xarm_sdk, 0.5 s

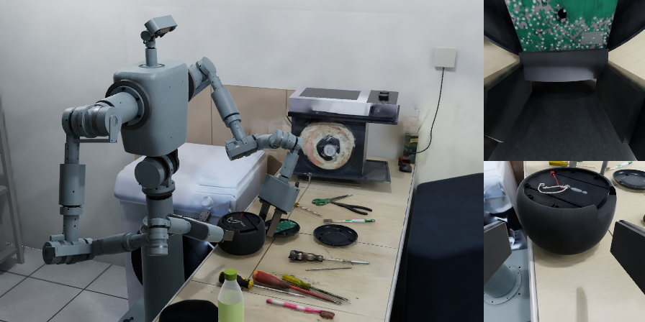R 356 -282 106, 20 86 -47, 97 -23 0, 88. L 449 -92 42, -25 -34 -91, 80 -60 1, 56. Camera 940 -1679 892, -32 88 -34, 94 34 0
right.set_servo_cartesian([355.7, -282.3, 106.3, -179.7, -62.1, 76.7])
right.set_gripper_position(849)
left.set_servo_cartesian([449.3, -91.8, 41.7, 179.5, 24.8, 52.8])
left.set_gripper_position(537)

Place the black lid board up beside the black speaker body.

right.set_servo_cartesian([355.8, -282.4, 106.4, -179.7, -62.0, 76.7])
right.set_gripper_position(848)
left.set_servo_cartesian([452.2, -87.9, 30.7, 179.1, 24.5, 52.4])
left.set_gripper_position(431)
